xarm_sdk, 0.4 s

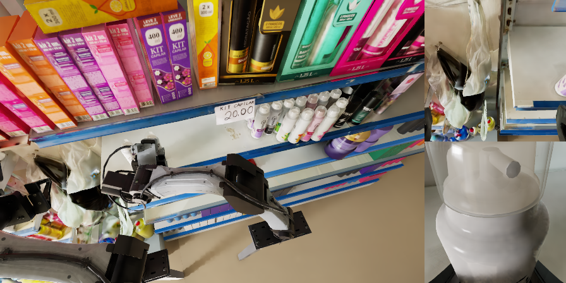R 314 112 94, 91 -23 -34, -24 -97 3, 44. L 190 388 253, 83 0 -56, 1 -100 1, 98. Camera -81 18 707, 53 -14 -84, -25 -97 0
right.set_servo_cartesian([313.8, 111.9, 93.8, 175.6, -70.1, -9.6])
right.set_gripper_position(379)
left.set_servo_cartesian([189.7, 388.4, 253.1, 178.8, -55.7, 1.7])
left.set_gripper_position(850)

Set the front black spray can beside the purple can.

right.set_servo_cartesian([313.3, 112.9, 83.6, 176.9, -74.6, -12.6])
right.set_gripper_position(0)
left.set_servo_cartesian([189.9, 388.5, 253.3, 178.8, -55.8, 1.7])
